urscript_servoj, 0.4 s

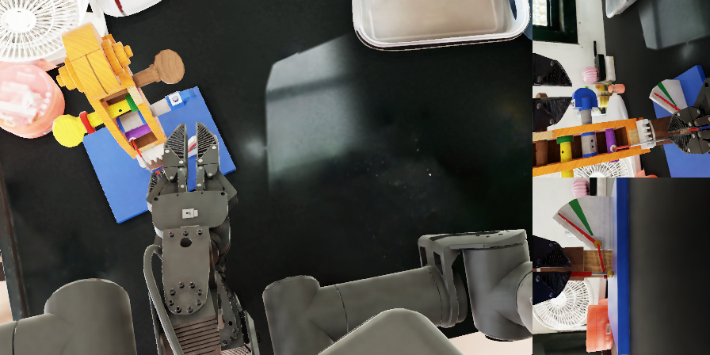R joints -11 -13 70 -107 154 -10 77, 392 72 80, 96 -3 -26, 3 100 0, 6. L joints -91 45 -107 -148 -77 1 -80, 383 0 247, 79 -31 -53, 38 92 3, 14. Camera 190 1 928, 16 -8 -98, -46 -89 0
servoj([-0.1980, -0.2268, 1.2221, -1.8659, 2.6865, -0.1751, 1.3510]) # right
rq_move(242) # right
servoj([-1.5958, 0.7797, -1.8624, -2.5861, -1.3475, 0.0142, -1.3917]) # left
rq_move(222) # left

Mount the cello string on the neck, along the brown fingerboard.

servoj([-0.2218, -0.2312, 1.2351, -1.8538, 2.6659, -0.1639, 1.3607]) # right
rq_move(255) # right
rq_move(220) # left
